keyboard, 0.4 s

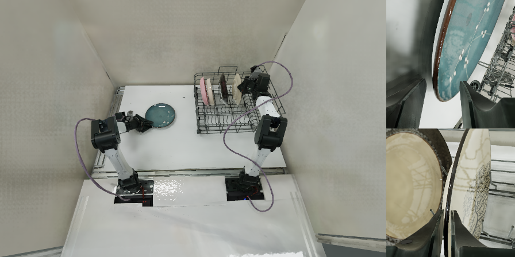R 311 734 754, -33 34 88, 94 23 26, 6. L -277 924 580, 63 50 60, 32 -87 38, 36. Camera 952, 1 86 51, 100 -2 0

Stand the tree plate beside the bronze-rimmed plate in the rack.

R> a5 f11 l2 x6 L> d5 f2 w4
